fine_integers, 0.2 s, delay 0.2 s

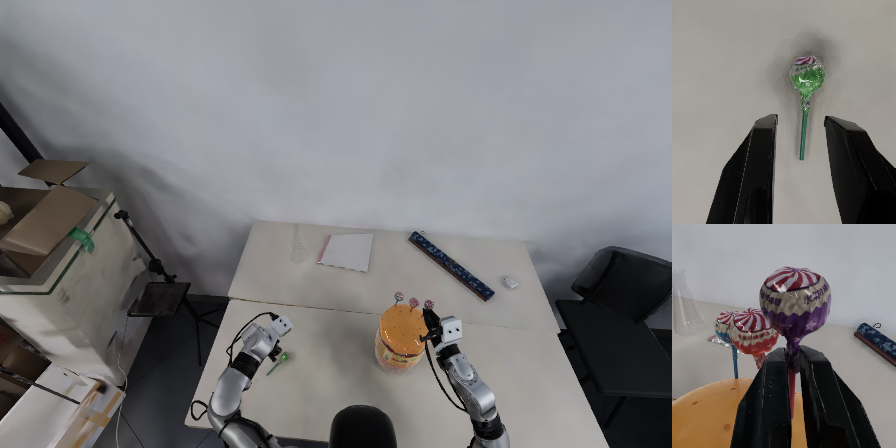R 375 -179 290, 94 33 -4, 33 -94 0, 4. L 324 242 92, 22 -22 -95, -67 -74 2, 21. Camera -57 64 1064, 69 2 -72, 6 -100 3
37529,-17946,29001,-20810,-3567,-19990,354,32382,24199,9154,27837,-10634,4417,2068

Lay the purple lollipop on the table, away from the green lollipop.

36620,-19815,28501,-21804,-3551,-19266,0,32365,24194,9159,27845,-10638,4419,2106
